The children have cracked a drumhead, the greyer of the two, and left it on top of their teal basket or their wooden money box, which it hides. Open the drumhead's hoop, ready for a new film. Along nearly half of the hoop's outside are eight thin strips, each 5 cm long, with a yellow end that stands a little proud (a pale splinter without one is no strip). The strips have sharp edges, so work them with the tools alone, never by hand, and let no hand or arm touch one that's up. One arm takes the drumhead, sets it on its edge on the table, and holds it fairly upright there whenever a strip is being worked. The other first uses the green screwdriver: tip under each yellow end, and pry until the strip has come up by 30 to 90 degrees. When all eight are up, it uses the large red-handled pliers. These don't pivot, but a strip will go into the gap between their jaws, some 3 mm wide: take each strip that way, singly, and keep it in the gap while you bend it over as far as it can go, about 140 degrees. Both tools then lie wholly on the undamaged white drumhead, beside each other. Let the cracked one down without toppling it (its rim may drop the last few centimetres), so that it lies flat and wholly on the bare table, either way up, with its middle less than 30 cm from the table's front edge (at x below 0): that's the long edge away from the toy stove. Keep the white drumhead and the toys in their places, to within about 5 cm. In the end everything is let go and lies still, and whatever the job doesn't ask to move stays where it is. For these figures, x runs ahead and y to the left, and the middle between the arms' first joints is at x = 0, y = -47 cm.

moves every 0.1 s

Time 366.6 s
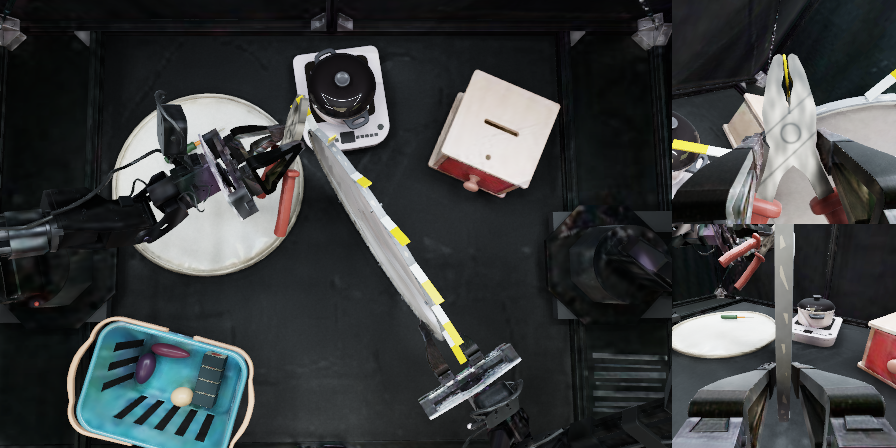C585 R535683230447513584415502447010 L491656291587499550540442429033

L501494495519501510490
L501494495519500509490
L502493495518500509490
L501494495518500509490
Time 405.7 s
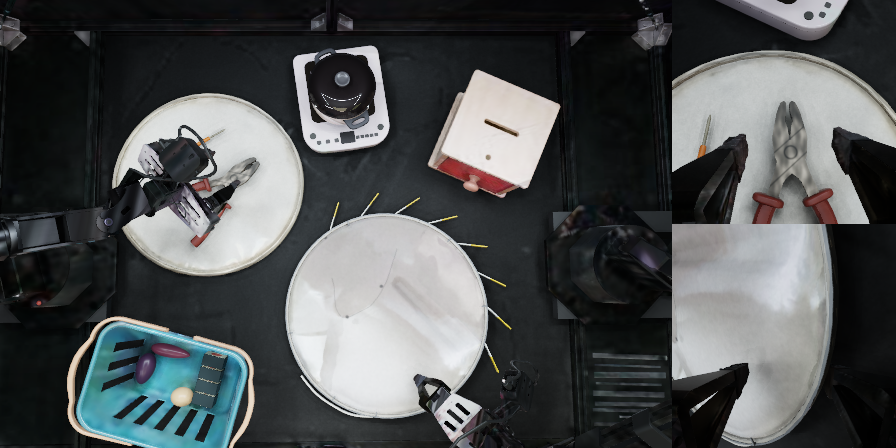C585 R542713199468587537436451559055 L460696289559566547563499423053

R507499493492502494500
R508495491495502498500
R507484490497502500500
R508476488
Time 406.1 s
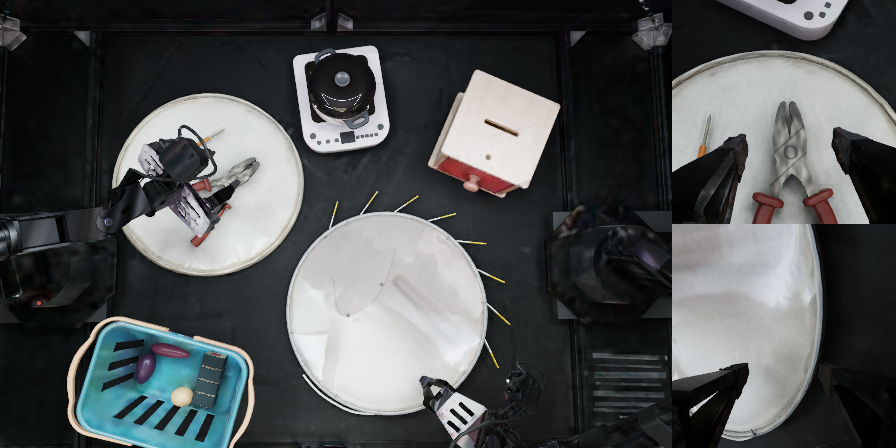C585 R544710198473590535435456562055 L460696289559566547563499423053

R505462488
R503453489
R501451492497501501500
R501453494
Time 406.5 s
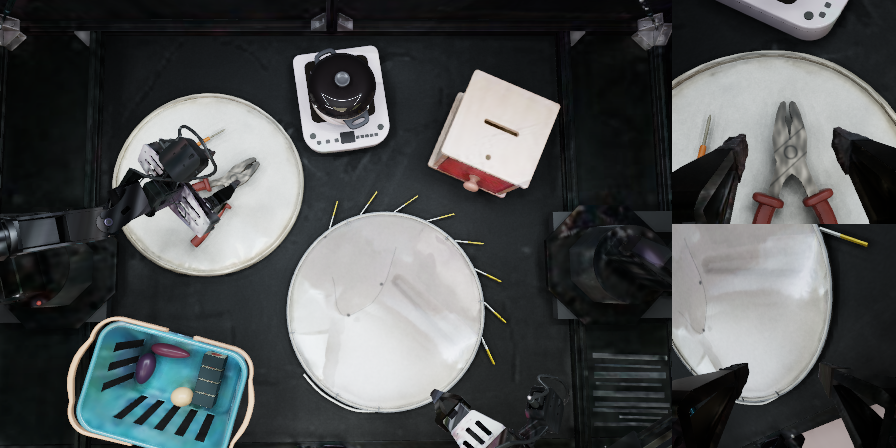C585 R545695197472590535435456562055 L460696289559566547563499423053

R501471494
R500487494
R500496493
R500498494
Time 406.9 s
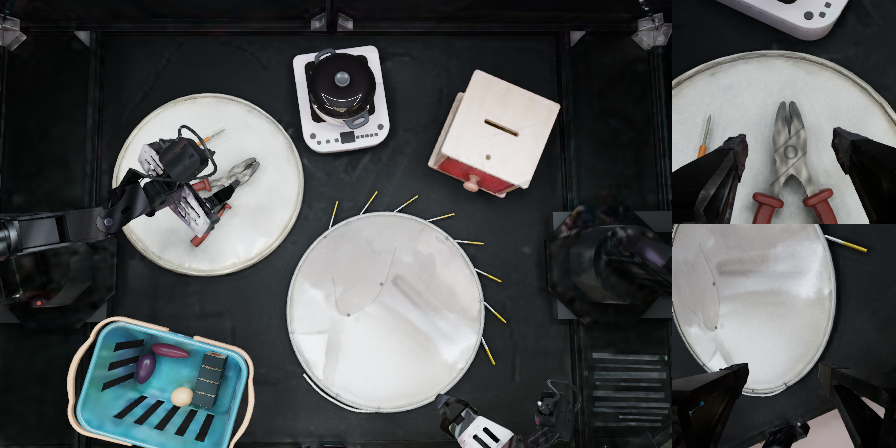C585 R545690197473590535435456562055 L460696289559566547563499423053

R499499494
R499499494
R499499495
R500500496
R500500498
